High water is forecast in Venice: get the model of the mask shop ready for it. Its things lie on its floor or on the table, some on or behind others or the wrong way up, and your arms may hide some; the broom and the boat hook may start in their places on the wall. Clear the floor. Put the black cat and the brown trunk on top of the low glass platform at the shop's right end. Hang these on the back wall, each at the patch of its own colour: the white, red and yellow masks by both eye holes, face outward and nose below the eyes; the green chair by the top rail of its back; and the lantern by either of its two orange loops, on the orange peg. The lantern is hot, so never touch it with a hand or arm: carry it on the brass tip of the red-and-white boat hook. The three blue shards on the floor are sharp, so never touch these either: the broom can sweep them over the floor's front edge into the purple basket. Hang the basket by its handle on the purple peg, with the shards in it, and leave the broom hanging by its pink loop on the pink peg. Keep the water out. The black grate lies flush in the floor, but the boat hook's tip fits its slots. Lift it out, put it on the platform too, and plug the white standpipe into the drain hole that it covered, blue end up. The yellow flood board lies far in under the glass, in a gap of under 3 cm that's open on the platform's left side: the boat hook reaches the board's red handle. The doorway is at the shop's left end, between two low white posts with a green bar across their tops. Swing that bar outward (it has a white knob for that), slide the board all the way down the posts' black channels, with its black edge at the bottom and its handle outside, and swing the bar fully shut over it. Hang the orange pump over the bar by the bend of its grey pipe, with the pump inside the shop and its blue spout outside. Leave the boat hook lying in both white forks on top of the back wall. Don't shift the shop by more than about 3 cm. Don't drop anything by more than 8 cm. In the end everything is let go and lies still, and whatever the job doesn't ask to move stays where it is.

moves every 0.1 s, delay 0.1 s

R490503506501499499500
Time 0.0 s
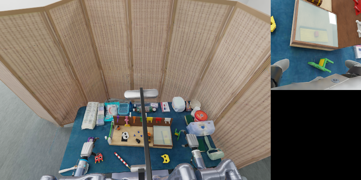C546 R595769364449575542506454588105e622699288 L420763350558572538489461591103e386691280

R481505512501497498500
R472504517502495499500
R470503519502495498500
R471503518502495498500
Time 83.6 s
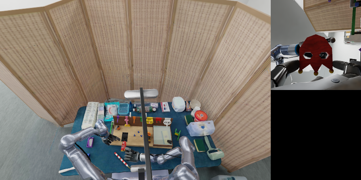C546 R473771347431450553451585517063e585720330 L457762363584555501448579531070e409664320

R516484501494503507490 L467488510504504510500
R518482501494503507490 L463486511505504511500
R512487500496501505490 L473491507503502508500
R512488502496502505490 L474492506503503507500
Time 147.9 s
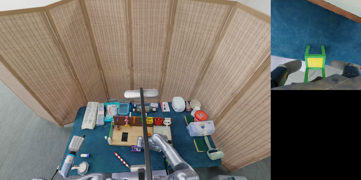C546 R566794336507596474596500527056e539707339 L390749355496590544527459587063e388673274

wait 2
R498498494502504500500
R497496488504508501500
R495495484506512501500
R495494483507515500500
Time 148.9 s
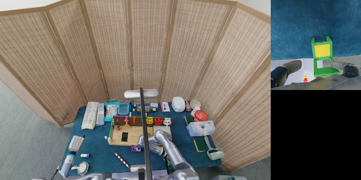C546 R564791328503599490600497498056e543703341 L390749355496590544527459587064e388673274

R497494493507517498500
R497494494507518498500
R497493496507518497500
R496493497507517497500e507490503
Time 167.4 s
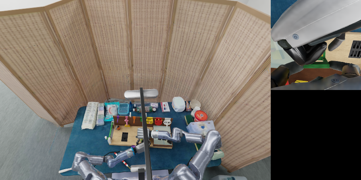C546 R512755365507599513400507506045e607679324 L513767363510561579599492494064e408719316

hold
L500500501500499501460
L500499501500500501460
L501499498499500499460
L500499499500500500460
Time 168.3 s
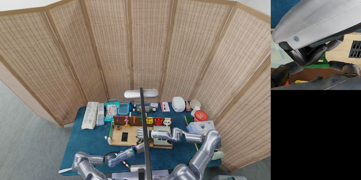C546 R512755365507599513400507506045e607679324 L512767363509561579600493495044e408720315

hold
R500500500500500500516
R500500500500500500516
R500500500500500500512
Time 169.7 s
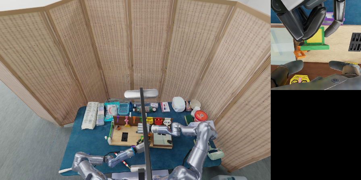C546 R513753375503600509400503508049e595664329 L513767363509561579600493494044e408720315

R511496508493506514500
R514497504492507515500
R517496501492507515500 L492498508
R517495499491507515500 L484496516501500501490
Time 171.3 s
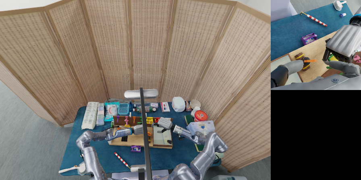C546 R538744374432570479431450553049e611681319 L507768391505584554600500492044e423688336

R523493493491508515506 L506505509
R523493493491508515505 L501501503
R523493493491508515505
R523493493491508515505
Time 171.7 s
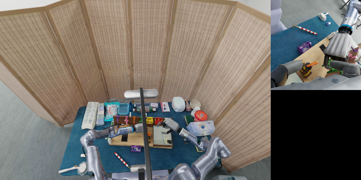C546 R548740372417551478450446568052e615686313 L510769394504585553600501492044e428688338

R523493493491508514506
R523493493491508514505
R523492493490508515506
R523492493490508515505e507506480
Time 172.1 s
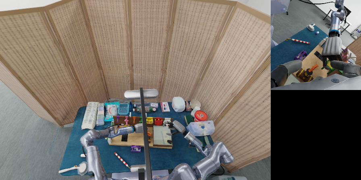C546 R557737369406529483469448580055e618689307 L509769394504585553600501492044e428688338

R523492494491509515505e507505479
R522492494491509514505
R522491494491508515506
R523491494491508515505
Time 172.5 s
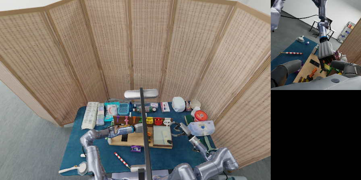C546 R567733367401506492490457590058e621690300 L509769394504585553600501492044e428688338

R523492494491509514505
R523491494491509514505
R523491495491509514505
R522491495491509514500
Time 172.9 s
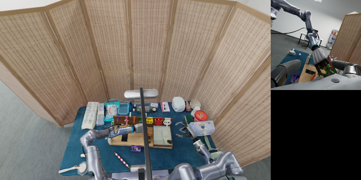C546 R576729365401485505509470595061e622689294 L509769394504585553600501492044e428688338

R522491495491509515500
R522492495491509515500
R522492496491510514500
R521492496491510514500
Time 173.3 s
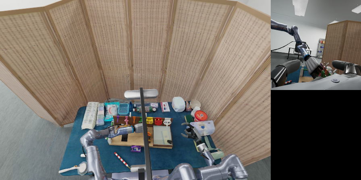C546 R585725363408466521526487596062e623685289 L509769394504585553600501492044e428688338

R521491497491509514500
R519492497492508512500e499484487
R513495498495506508500e499489489
R510496499496504507500
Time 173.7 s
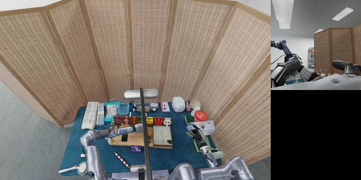C546 R593722362419454536539504592062e623678285 L509769394504585553600501492044e428688338

R509495499496504507500
R509496499497504505500
R508498499497503505500
R505499499498502503500
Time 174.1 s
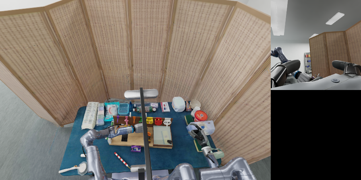C546 R597719362425449542543512590062e622675284 L509769394504585553600501492044e428688338

R504499499498502502500
R505498499498502503500
R507498499498502504500
R506498499498502504500
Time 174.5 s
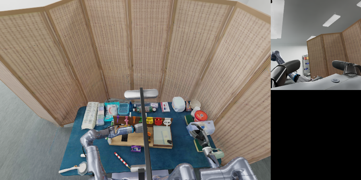C546 R599718362428448545544515588062e622673283 L509769394504585553600501492044e428688338

R503500499
hold
hold
hold
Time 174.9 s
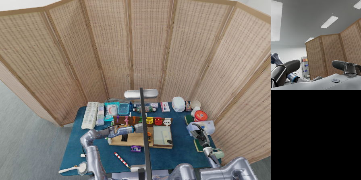C546 R600718362430447547545517587062e622672283 L509769394504585553600501492044e429688339

L501501505501501500490
L501502510502501501490
L501502514
L502501513
L502500514
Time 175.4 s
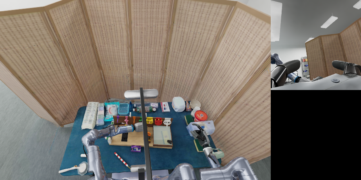C546 R600718362430447547545518587062e622672283 L509770398504584554600501491044e431689339

L502499513
L501499509
L501502506
L502505505
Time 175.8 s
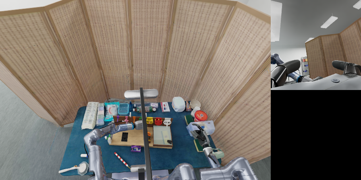C546 R600718362430447547545518587062e622672283 L510770402503584555600502491044e434690340

L501504504
L501504502
L501505501
L501507500
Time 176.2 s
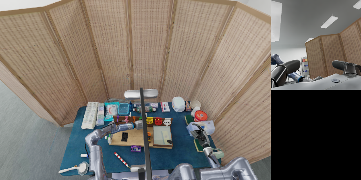C546 R600718362430447547545518587062e622672283 L510772403504584555600502491044e435692340

L500507501
L500504501
hold
hold
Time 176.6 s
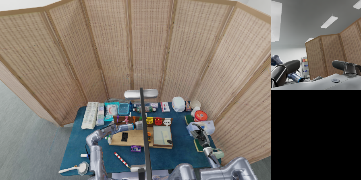C546 R600718362430447547545518587062e622672283 L510774403503584555600502491044e436693340

hold
L500500501500500500517
L500500500500500500517
L500500500500500500513
L500500500500500500505
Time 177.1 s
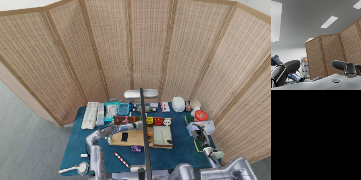C546 R600718362430447547545518587062e622672283 L510774404503584555600502491048e436693340

hold
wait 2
L499491494
L499482488
L495477483498498498500
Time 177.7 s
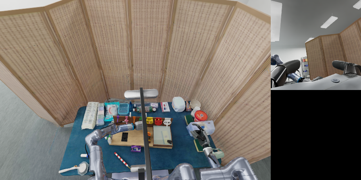C546 R600718362430447547545518587062e622672283 L510772402503583555600502491049e434691340

L490478480497496497500
L480493479496493496500
L475506479496491495500
L471514479495490495500
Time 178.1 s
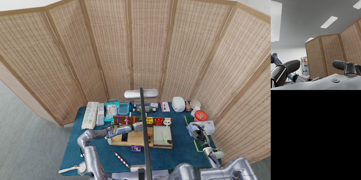C546 R600718362430447547545518587062e622672283 L504766394503584553600498498049e423686336

L484507487496494496500
L485508487497494496496
L481511484498492496500
L476518477496490496500
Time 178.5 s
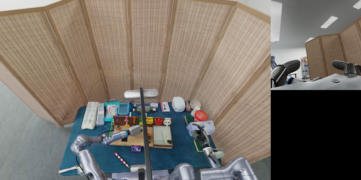C546 R600718362430447547545518587062e622672283 L496770388502586551599492508049e413692330

L486510484497493496500
L487510482498493496491
L483511479499491497491
L480516473496489497500
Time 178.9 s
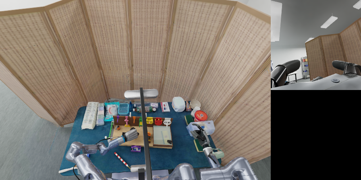C546 R600718362430447547545518587062e622672283 L488776380500587550597489520045e405700322

L488509482498492497500
L489509481498492497492
L484511476498491498492
L482515470497489498500
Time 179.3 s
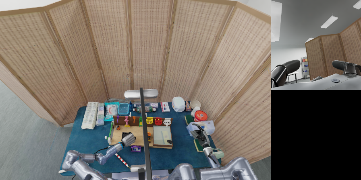C546 R600718362430447547545518587062e622672283 L483779373496587549594487531037e400707314

L488509480498492499500
L490509478497493499500
L485510475499491500495
L483515469497489499495
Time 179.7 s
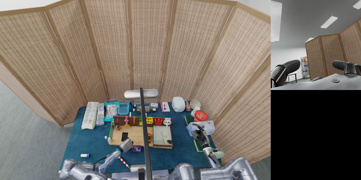C546 R600718362430447547545518587062e622672283 L476785362490588546589487544033e396714303

L490509479497492499500
L491509479497493500500
L487511475498491501500
L485515470497490501500
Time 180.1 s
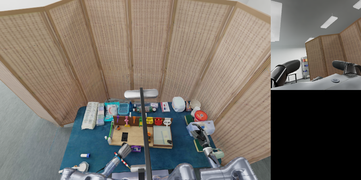C546 R600718362430447547545518587062e622672283 L470789352484589542583489555030e396720293

L491509480497493500500
L492510484497494501500
L491511486498493502500
L491512485497493502500
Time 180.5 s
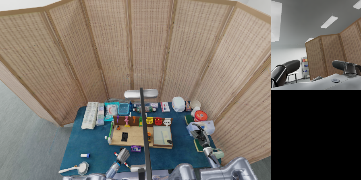C546 R600718362430447547545518587062e622672283 L466794344478590537577493564030e397725284

L492510488498494501500
L494508491498496501500
L496507495499497501500
L496507498499497501500
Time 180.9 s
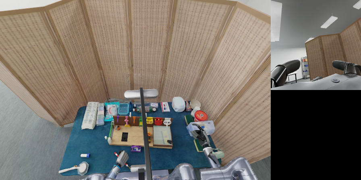C546 R600718362430447547545518587062e622672283 L464797339474591533572496569030e399728279

L496507499
L496507499499498501500
L496507499499497501500
L497507499498497501500
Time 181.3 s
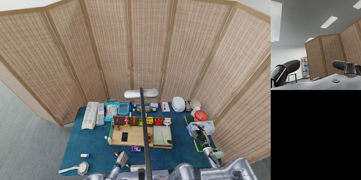C546 R600718362430447547545518587062e622672283 L463800339472591531570497571030e400729277

L497504500
hold
hold
hold
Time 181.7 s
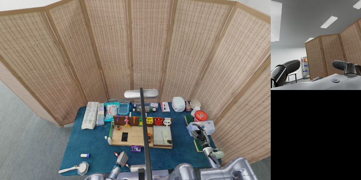C546 R600718362430447547545518587062e622672283 L462801338471591529569499573030e401730277

L498506503
L497511504
L496510505501500501500
L497508504
L499505503
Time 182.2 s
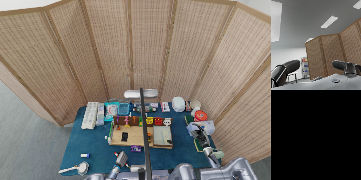C546 R600718362430447547545518587062e622672283 L461805340471591528568499573030e401731278

L499504502
L499505503
L498506503
L499506503
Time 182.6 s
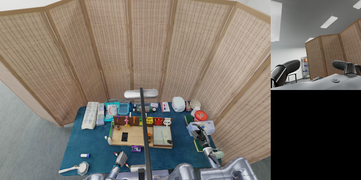C546 R600718362430447547545518587062e622672283 L460807340470591529568499573030e402732278

L499504502
hold
hold
hold
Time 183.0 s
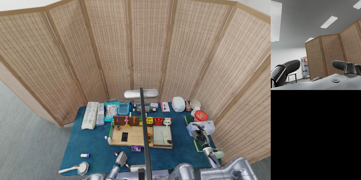C546 R600718362430447547545518587062e622672283 L460808341470591529568499573030e402732279

hold
L500500501501500501472
L500500500501500501472
L500500500500500500492
L500500500500500500492
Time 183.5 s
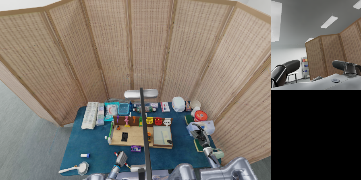C546 R600718362430447547545518587062e622673283 L460808341470591530568499573012e402732279

L500500500500500500492
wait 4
R496502502503499497500 L500493500
R492504503505498494500 L500486500
R488505504509497491500 L502478499501502497492
R484506505512496488500 L502473499501503495492
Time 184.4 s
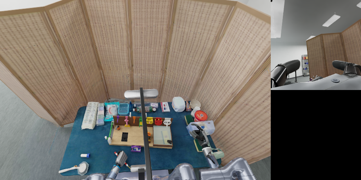C546 R598720362426449544545511589062e623677283 L460804341471591530569498573012e401730279

R481507504513495488500 L508470499503507493492
R480506503512495489500 L515468498504509490492
R486504502509497493500 L512478498503508493492
R485504502509497493500 L514479498503508493492
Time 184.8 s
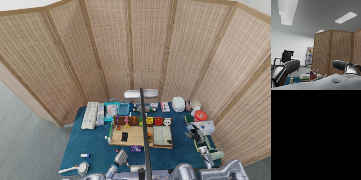C546 R591723363416455531540489591063e623689285 L464793341484592536574487566012e395723282

R480507502510496490500 L519475497504509491492
R482505502509496492500 L516478498504507493492
R481505502509497492496 L517479498503508492492
R477507502511497490500 L522476498503510490492
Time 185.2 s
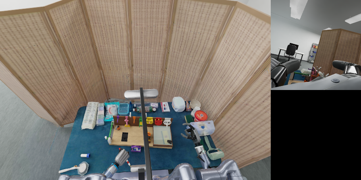C546 R584726364410462522534473590063e623697287 L471784340500591542579475556012e393719286

R480505501509496493500 L516480499504508493492
R479506501510496492495 L517481498504508492492
R474508501512496489495e492525505 L521478498504510490492
R479505500509497493500e494518502 L515484499504507493492
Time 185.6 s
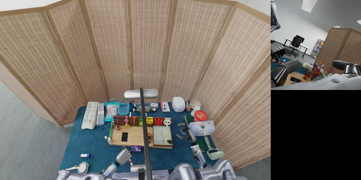C546 R575730364405472512525455586061e620706290 L480774340518587545580460544012e393716291

R478506501509497492493 L515484500504507492492
R471509502513496489493 L521479499504510489492
R478505501509496494500 L514485500504507493492
R479505500509497494493 L513486500504507493492
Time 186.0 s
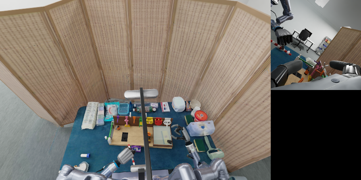C546 R565733364402482504514441579052e617714293 L487767340534581547579448533012e395716298

R472508501513497489492 L519481499505510489492
R478504500508496493500 L513486501505507492492
R479504500508496494495 L512489502504507493492
R471507501513497490494 L517484500504510489492
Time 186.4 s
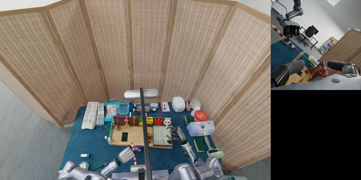C546 R556736364400492498504430571042e613719298 L493761340549574546575437521012e398717303

R477505500509497493500 L512487501504507492492
R479504500509497493496 L510490501505507493492
R471507501513497490500 L515486500505510489492
R464507499515495489500e484513515 L517485502506511487492
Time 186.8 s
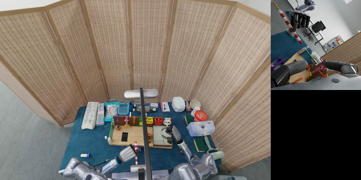C546 R546739364400505495493419559034e608723303 L499755340564563543567426508012e402720308

R466507499515495489500 L515487502506511487492
R467507500515496488500 L513490502506510488492
R467506499516496488500 L511492502505509489492
R470505498515495490500 L509495502504507492492
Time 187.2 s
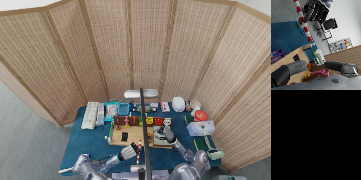C546 R532742363403523492476411538033e602727309 L505750340581547535552415493012e411726313

R475505498512496491500 L506497502503504495492
R481503498509498493500 L504498501502503497492
R485503497507498494500 L502499500
R488502497507498495500
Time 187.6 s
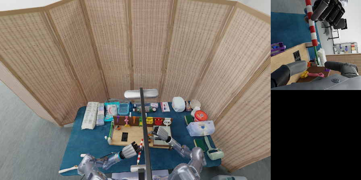C546 R523744362407535493464409522033e599727314 L507749341586540532546412487012e417730315

R490502497506498496500
R491502498505499496500
R494501499503499497500
R495501498502499498500
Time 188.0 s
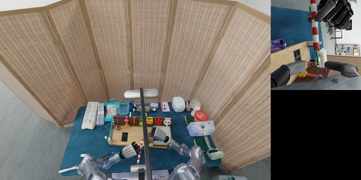C546 R519745361409541495459410514033e598726316 L507749341586540532546412486012e417730315

R495502497503499498500
R493502496504499497500
R493502496504499497500
R496501497
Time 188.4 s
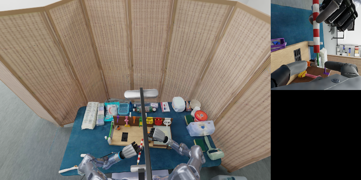C546 R517746360410543496456411510033e598726316 L507749341586540532546412486012e417730315

hold
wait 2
R494503497501500502500
R490505494502500504500
R490504494502500503500
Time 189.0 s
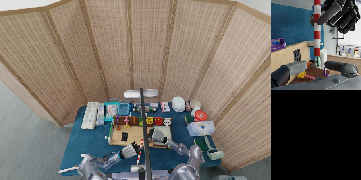C546 R515747358410543496457410508033e596727316 L507749341586540532546412486012e417730315

R493502496501500503500
R494502496501500503500
R493502496
R495502497501500502500
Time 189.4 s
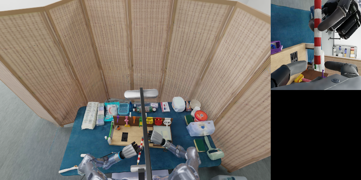C546 R512748356408539497460408507033e592731316 L507749341586540532546412486012e417730315

R495502497
R494502497
R494502497
R496501497
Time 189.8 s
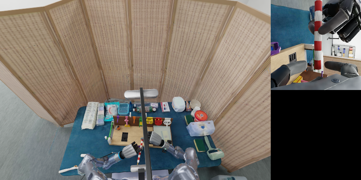C546 R510749355408538497462408506033e590733315 L507749341586540532546412486012e417730315

R499500498
hold
hold
R501500500500501500470
